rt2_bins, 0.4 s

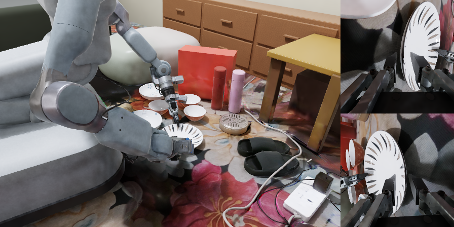R 278 -196 29, 59 50 -64, -33 -57 -75, 24. L 360 -37 26, -11 -75 -65, -25 -61 75, 24. Camera -196 -949 758, 42 74 -53, 87 -49 0

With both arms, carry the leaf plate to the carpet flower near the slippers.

0 128 128 128 128 128 128 195 128 128 128 128 128 128 193
